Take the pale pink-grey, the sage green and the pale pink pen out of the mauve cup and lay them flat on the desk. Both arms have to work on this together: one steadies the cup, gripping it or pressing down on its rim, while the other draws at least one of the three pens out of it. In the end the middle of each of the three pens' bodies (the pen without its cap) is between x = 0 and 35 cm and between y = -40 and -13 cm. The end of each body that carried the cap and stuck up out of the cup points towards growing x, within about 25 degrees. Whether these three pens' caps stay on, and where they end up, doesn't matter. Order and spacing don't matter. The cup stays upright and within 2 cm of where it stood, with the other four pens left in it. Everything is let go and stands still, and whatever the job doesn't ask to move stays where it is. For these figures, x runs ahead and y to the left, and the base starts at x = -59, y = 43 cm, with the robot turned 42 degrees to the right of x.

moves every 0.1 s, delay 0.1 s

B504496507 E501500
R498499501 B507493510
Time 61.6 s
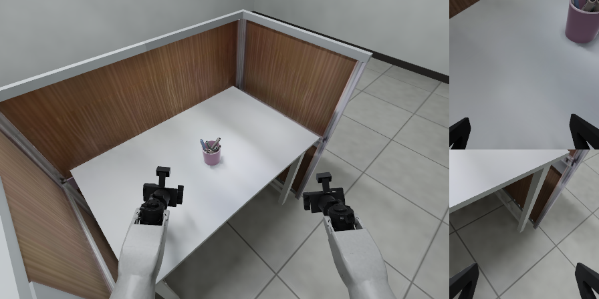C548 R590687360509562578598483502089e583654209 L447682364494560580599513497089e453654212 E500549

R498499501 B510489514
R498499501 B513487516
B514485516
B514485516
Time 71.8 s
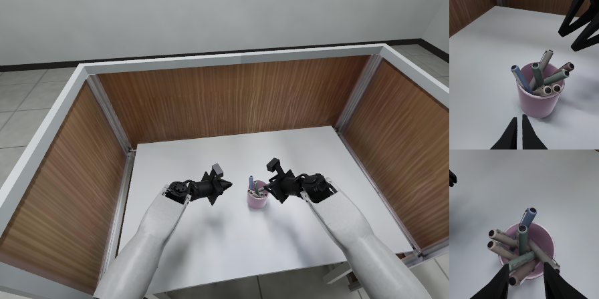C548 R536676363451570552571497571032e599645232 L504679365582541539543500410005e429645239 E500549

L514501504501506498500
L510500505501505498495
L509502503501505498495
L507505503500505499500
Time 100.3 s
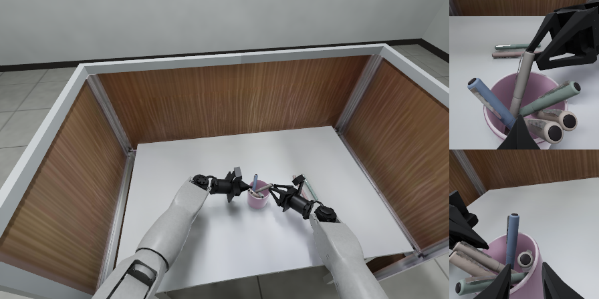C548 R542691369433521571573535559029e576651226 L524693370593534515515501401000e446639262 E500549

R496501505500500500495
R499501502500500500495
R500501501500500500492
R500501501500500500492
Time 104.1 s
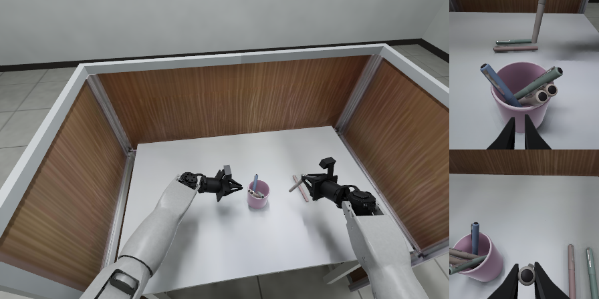C548 R570671365461550577592516537015e587650215 L513687367592537514515499401012e437640258 E500549

R504523492489506487500 L480473500501500498515
R504520494488506488500 L485476502502500497508
R503518504489505490500 L493482503502500497500
R501515515492504492500 L498486503502500497500
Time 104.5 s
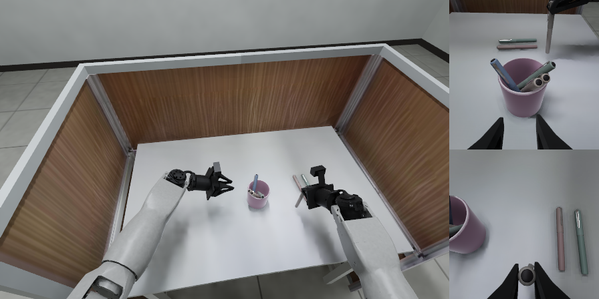C548 R571682360477569569596505527015e586651215 L504682366591538514515499401029e430640255 E500549

R498513528495502495500 L501487504502500497500
R497512535498502497500 L502487503502500497500
R498508531 L502487504502500497500
R496509531499501499500 L502487504502500497500
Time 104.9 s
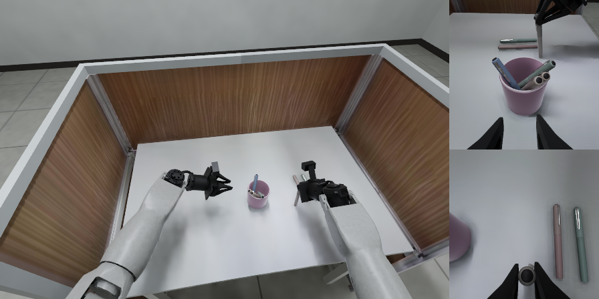C548 R571689369484575564597501524015e583650226 L503682366592538514516499401029e430640255 E500549

R494513532498500499500 L501491503
R495517531497500498500 L501494502
R495523528496500498500 L500496501
R496527526495501498500 L500498501
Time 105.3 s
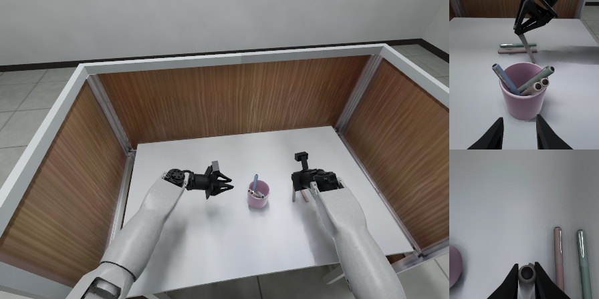C548 R568691380484576564597501524015e580648237 L504680366592536514515500401029e429640254 E500549

R498526520495501498500
R498529516494501498500e495490527
R497531513494500498500
R499527511495500498500
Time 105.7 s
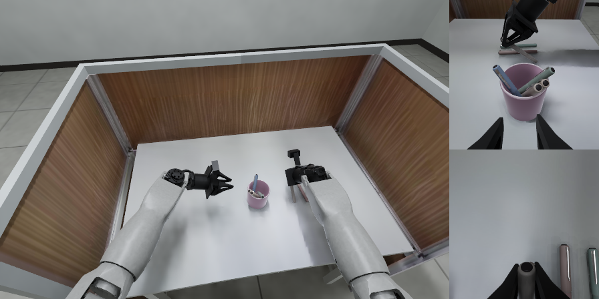C548 R566701390485579559597500524014e577644250 L504680366592536514515500401029e429640254 E500549

R501519510497501499500
R500516508
R500514507499500499500
R500512506
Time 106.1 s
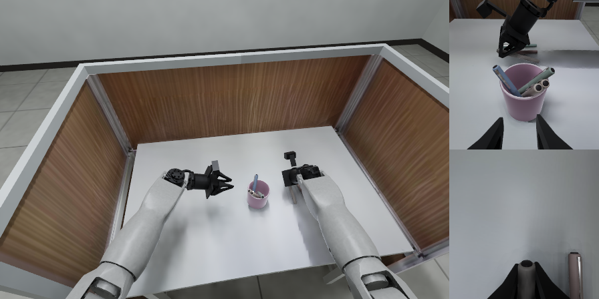C548 R566709393486582556597501523014e575641257 L504680366592536514515500401029e430640254 E500549

R501507504
R501506503
R500506503
R500508502
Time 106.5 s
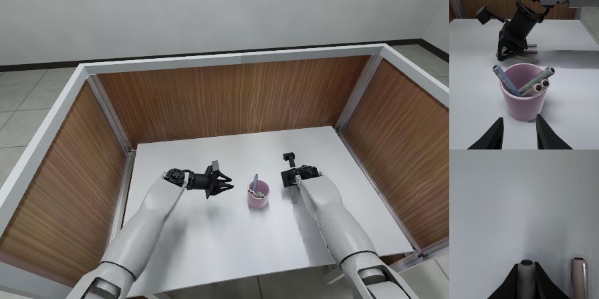C548 R566712394486582555597501523014e574640259 L504680366592536514515500401029e430640254 E500549

R500507502
R500506502
R500505502
R500503502499500499515
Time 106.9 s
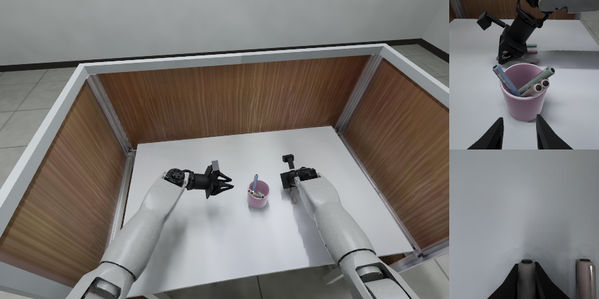C548 R566715394486583555597501523014e574640260 L504680366592536514515500401029e430640254 E500549

R500501502500500499515
R500499502500500499511
R500499502
hold
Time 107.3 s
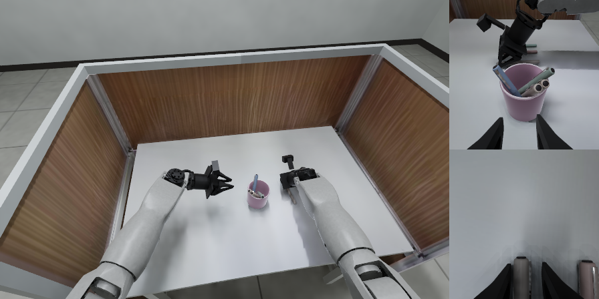C548 R565716394486583554597501523028e573639261 L504680366592536514515500401029e430640255 E500549

R500499502
hold
hold
hold
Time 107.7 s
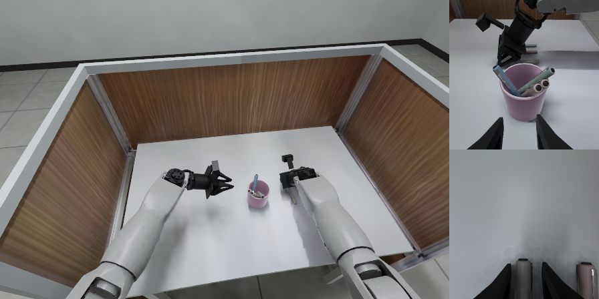C548 R565716395487583554597500523028e573639261 L504680366592536514515500401029e430640255 E500549

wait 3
R501493497
R502486493
R504473489503500501500
R506467483504500501500
R511463479507501502500
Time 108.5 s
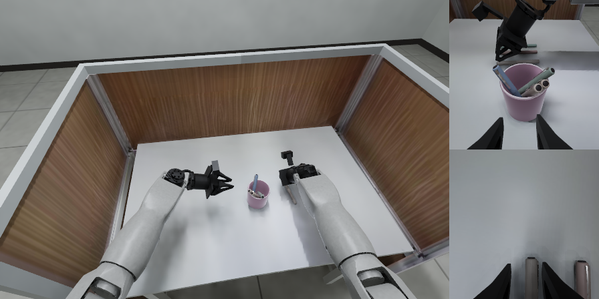C548 R563707394486581557597500524028e574641256 L504680366592536514515500401029e430640255 E500549

R510461479510501503500
R506468483510500503500
R503477486508499502500
R503490492503500501500
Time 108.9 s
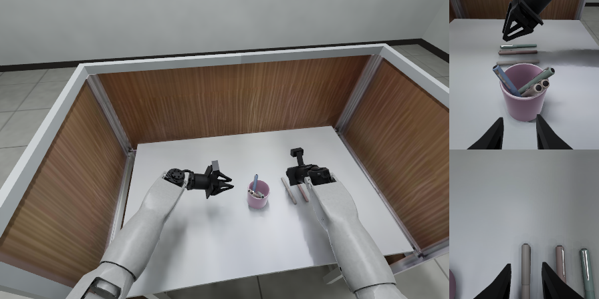C548 R566693387484573566597500523028e578646244 L504680366592536514515500401029e430640254 E500549

R502496496
R502500498
R502500499
hold
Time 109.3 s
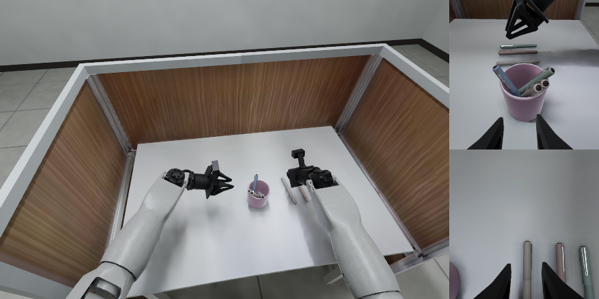C548 R566691386484572567597500524028e579647241 L504680366592536514515500401029e430640254 E500549

hold
hold
hold
hold
